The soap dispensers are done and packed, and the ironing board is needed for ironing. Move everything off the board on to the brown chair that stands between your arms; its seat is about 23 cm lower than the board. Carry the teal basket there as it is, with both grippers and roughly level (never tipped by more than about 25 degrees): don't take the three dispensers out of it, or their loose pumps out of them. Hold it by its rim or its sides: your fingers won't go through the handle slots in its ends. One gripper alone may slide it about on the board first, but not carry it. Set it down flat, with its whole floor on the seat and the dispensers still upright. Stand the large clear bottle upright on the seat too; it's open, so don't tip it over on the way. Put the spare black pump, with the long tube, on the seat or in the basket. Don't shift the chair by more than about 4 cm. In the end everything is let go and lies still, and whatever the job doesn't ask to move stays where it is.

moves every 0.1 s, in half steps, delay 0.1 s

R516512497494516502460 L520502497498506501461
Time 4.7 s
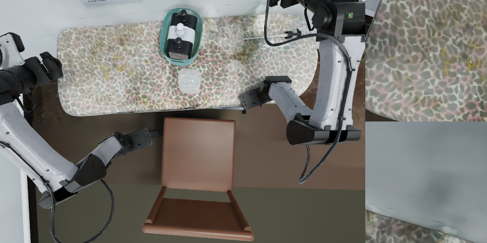C594 R557636347474558577595501531094 L388634288484588545594499534094

R532526496489532506460 L539506497497512499461
R549546488482552510478 L578510495495522497479
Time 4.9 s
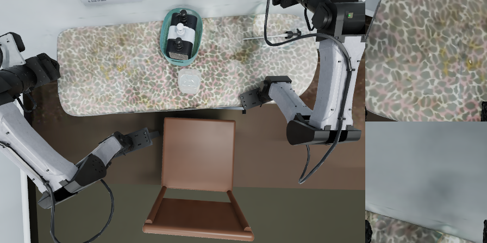C594 R557636347475559577596502529065 L389634288485588545595499533066

R557556481477564514500 L608512489493530498500
R561562475477570518500 L634510485494536500500
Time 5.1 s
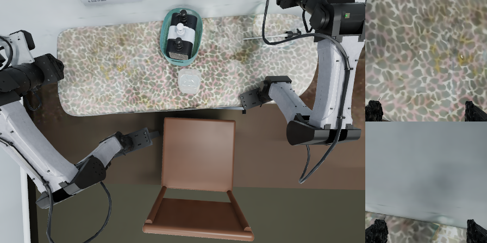C594 R561641347483562576598506517054 L396635290489589545597499525055

R565566474477576520500 L645512479491538499500
R563574475479576524500 L647518478491540499500
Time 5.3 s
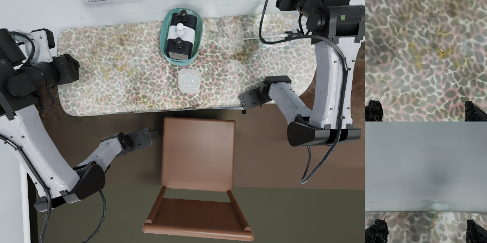C594 R565646345493567574599511500054 L408636290495589546599500511055

R561574473481576525500 L645520479489540499500
R558572477484576528500 L643524480490540501500
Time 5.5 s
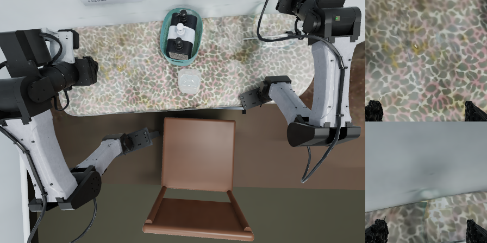C594 R569653344501572569597515482054 L422637290503589545600499495055

R558570478487576530500 L640522485491540503500
R559572482489576531500 L640528489489540504500
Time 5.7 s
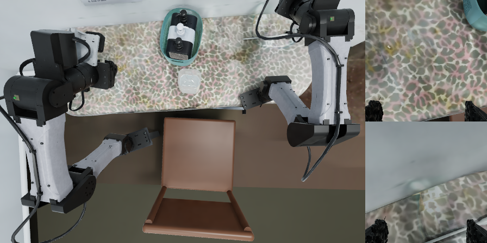C594 R572659342507576565591521465054 L436638289510590543598499479055

R558576485492576532500 L640532497489542506500
R554576492498574532500 L642528503493544504500
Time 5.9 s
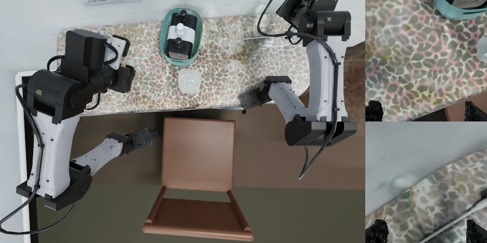C594 R576666339513580559582525448054 L449641287514592537594500465055

R552572499504574532500 L645520506499546503500
R552568506511572532500 L646512508500544500500
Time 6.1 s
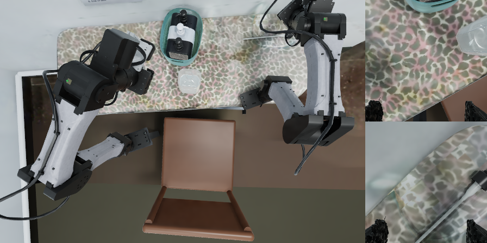C594 R579673337516584552569529433054 L461645286517594530587500451055

R552566510515572531500 L645512506502546499500
R547568509518568530500 L623512508500538500500
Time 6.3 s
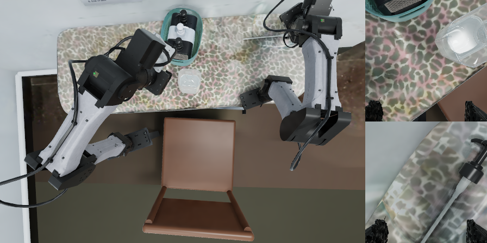C594 R583680336519585548553533421054 L473648286519595526580500440055

R542568511520564529500 L601512504500534500500
R533562504516552524500 L561502505502522499500
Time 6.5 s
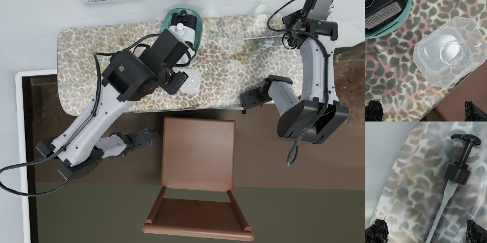C594 R587688334521586545536536414054 L483650286521595523574501433055

R525556500510540518500 L530492503503512497500
R516528505510524511500 L513486500503508497500
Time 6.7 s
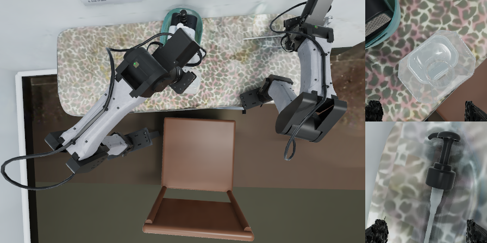C594 R589694333522587543521539410054 L487651287521595522571501429055

R510508511510514505500 L509486501503506497500
R505494515511506501500 L508486499503506497500
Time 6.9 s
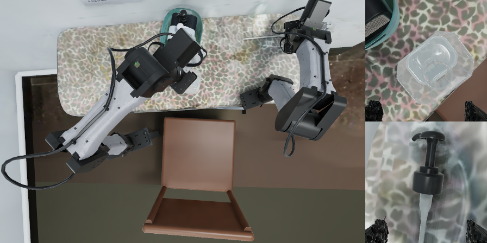C594 R590697332523588542515540409054 L488651287521595522571501429055

R504494513508504499500 L508488499501506497500
R503496509 L508490499
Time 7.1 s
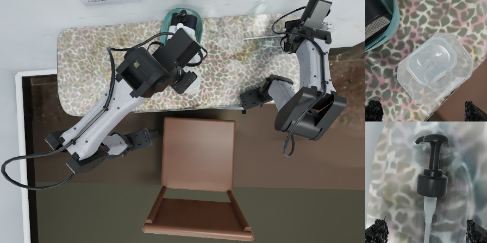C594 R590697333523587543513541410054 L488650287522595523570501429055

R503498508 L506496498
R502498506 L501504496
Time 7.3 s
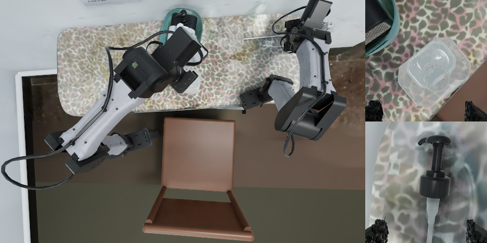C594 R591696334523587544513542410054 L489649288523594524569502428055

L500508494
L498506494
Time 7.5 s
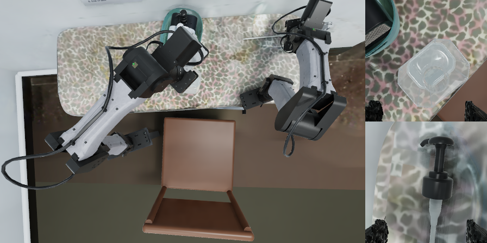C594 R591696334523586545512543411054 L489649288523594524569502427055

L498506494
L497504497
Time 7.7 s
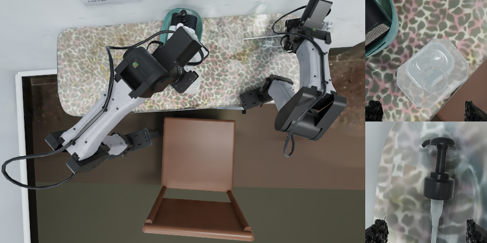C594 R591696334524586545512544411054 L489649287523594524569501427055

L497504497
L497504497
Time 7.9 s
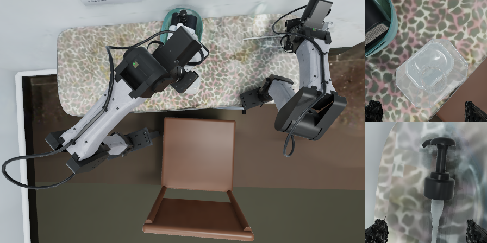C594 R591696334524586545512544411054 L489649287524594523569501427055

L497502497
L497502497
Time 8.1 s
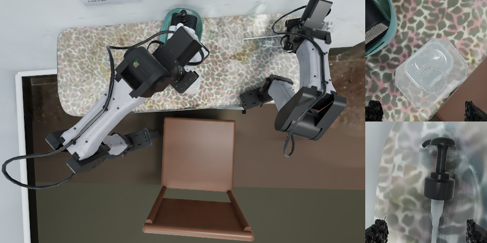C594 R591696334524586545512544411054 L489649287523595523568501427055

hold
hold
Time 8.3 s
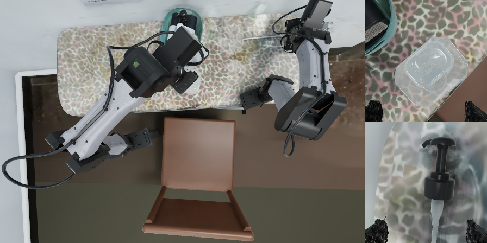C594 R591696334524586545512544411054 L489649287523595523568501427055

hold
R503512501492500503500 L508520499
R504524505485502505500 L518538498500504500500
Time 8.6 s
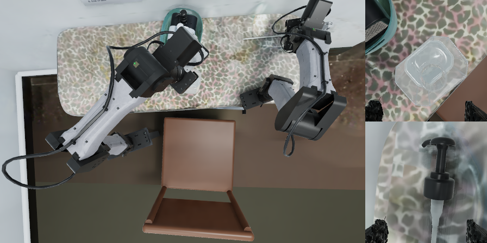C594 R591696334523586545512543411054 L489650287523595522568501427055

R507540515473502509500 L523560501497504503500
R513540525470504510500 L528564508499502503500
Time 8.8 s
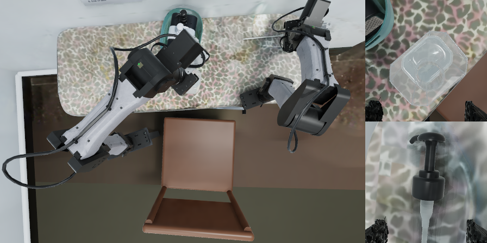C594 R590701333521590538511536407054 L489653285521596520567501426055

R519530538475504508500 L527562516499500503500
R521528537479506507500 L520562516497500503500
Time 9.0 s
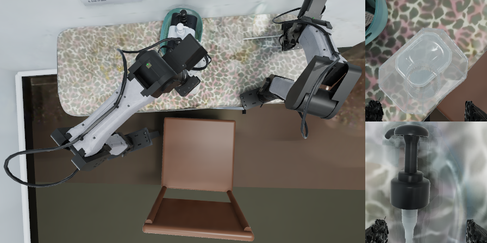C594 R591706334519594527510526404054 L490658285519597518566501425055

R520526529483506506500 L516542516
R520526527483506506500 L511522515
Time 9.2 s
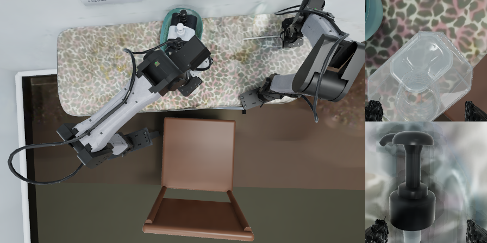C594 R592710335517596520508519402054 L491663285516597515566501425055

R516510522491504503500 L511506513505498496500
R510498518 L508502512505498496500
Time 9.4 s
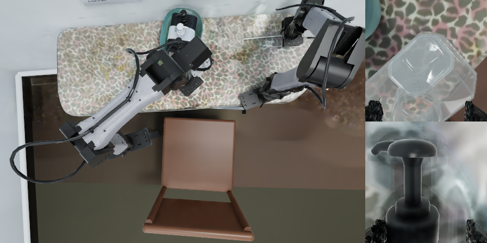C594 R593712337516598516507515401054 L492665286516598515566501425055

R506496504 L508502510
R503496501 L506502511
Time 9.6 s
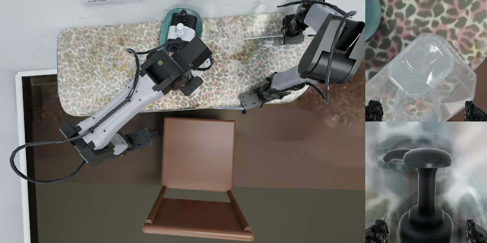C594 R594712338516598515507514401054 L492665286516597515566501425055

R503496501 L504504507
R503496501 L502504506
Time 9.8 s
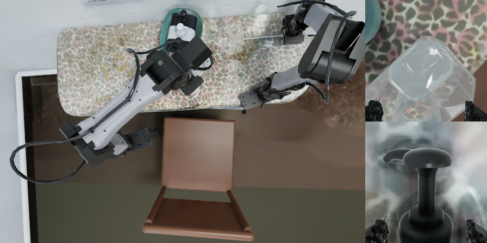C594 R594712338516598515507514401054 L492665286517597516566501425055

R503496501 L499502504
hold
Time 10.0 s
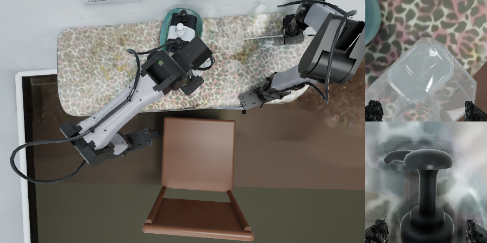C594 R594712339516598515506515401054 L493665287518597516566501425055

hold
hold
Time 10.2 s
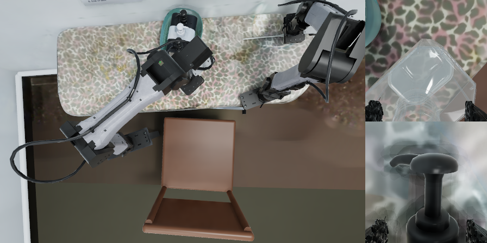C594 R595712339516597516506515401054 L493665287518597517566501425055

R498500494
R498502494
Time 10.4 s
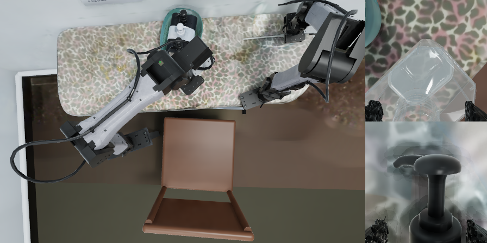C594 R595712340516597516506515401054 L493665287518597517566501425055

R498502494
hold
